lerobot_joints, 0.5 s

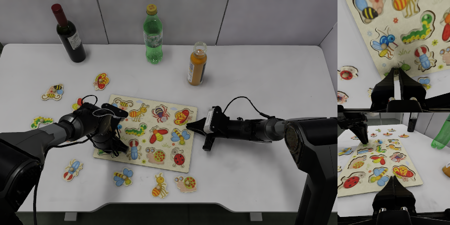R joints 8 130 -53 -78 -54 20, 360 -77 17, 23 85 -46, 96 -26 0, 0. L joints -27 108 -56 2 42 -1, 284 175 21, 0 1 -100, -41 -91 -1, 11. Camera 9 -3 847, 44 0 -90, 1 -100 1
{"right_j1.pos": 7.8, "right_j2.pos": 129.6, "right_j3.pos": -52.7, "right_j4.pos": -77.9, "right_j5.pos": -54.4, "right_j6.pos": 20.1, "right_grip.pos": 0, "left_j1.pos": -27.2, "left_j2.pos": 107.6, "left_j3.pos": -55.8, "left_j4.pos": 1.7, "left_j5.pos": 41.7, "left_j6.pos": -1.4, "left_grip.pos": 11}

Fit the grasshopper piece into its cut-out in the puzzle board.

{"right_j1.pos": 7.5, "right_j2.pos": 129.9, "right_j3.pos": -52.4, "right_j4.pos": -78.1, "right_j5.pos": -53.0, "right_j6.pos": 20.1, "right_grip.pos": 0, "left_j1.pos": -27.3, "left_j2.pos": 106.8, "left_j3.pos": -54.1, "left_j4.pos": 1.8, "left_j5.pos": 39.0, "left_j6.pos": -2.1, "left_grip.pos": 27}
